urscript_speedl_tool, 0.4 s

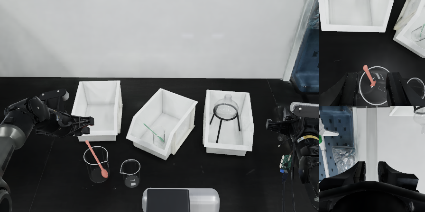R 356 591 643, 12 14 98, -99 1 12, 17. L -229 657 639, 30 80 52, 95 -30 -9, 26. Camera 843, 0 66 75, 100 0 0

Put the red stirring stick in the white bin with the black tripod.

speedl(in_tool([0.000, 0.000, 0.000, 0.00, 0.00, 0.00]), a=5) # right
rq_move(255) # right
speedl(in_tool([-0.011, -0.021, 0.071, -0.02, -0.05, -0.25]), a=5) # left
rq_move(188) # left
